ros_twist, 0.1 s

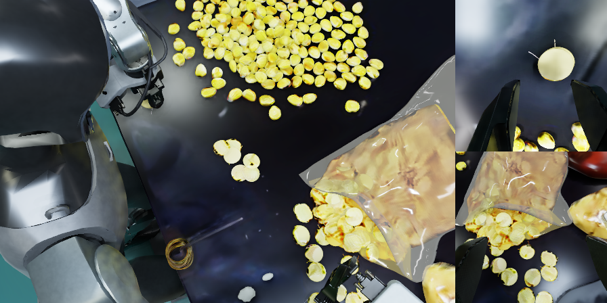R 312 -269 182, 74 32 -59, 40 -92 0, 82. L 127 185 41, 0 0 -100, -19 98 0, 42. Camera 134 -186 704, 12 30 -95, 92 -38 0

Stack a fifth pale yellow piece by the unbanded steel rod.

right_twist: {linear: {x: 0.000, y: 0.000, z: 0.000}, angular: {x: 0.00, y: 0.00, z: 0.00}}
right_gripper: {position: 0.082}
left_twist: {linear: {x: 0.095, y: -0.150, z: 0.019}, angular: {x: -0.04, y: 0.01, z: 1.03}}
left_gripper: {position: 0.042}
